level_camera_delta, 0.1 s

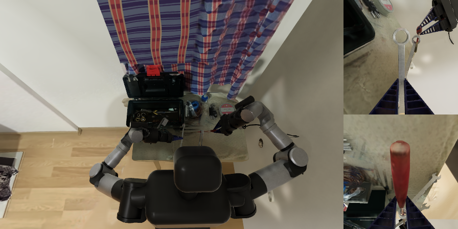R 254 1040 386, -40 92 -1, 2 0 -100, 17. L 51 1065 350, 94 34 9, 33 -79 -52, 11. Camera 1185, -1 90 43, 100 1 0

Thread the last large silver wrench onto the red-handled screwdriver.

R500500500500500500483 L503508498506501495489
